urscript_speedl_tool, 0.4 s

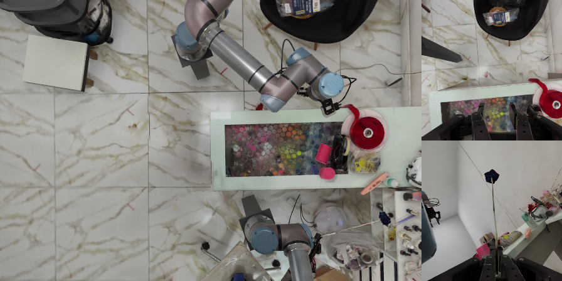R 437 1910 -472, 46 -19 87, 79 54 -29, 6. L 332 1579 160, 0 100 0, 100 0 -7, 43. Camera 1981, -4 100 -1, 100 4 0

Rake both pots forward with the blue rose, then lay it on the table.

speedl(in_tool([-0.018, -0.013, 0.041, 0.10, -0.23, -0.03]), a=5) # right
rq_move(255) # right
speedl(in_tool([0.000, 0.000, 0.000, 0.00, 0.00, 0.00]), a=5) # left
rq_move(128) # left
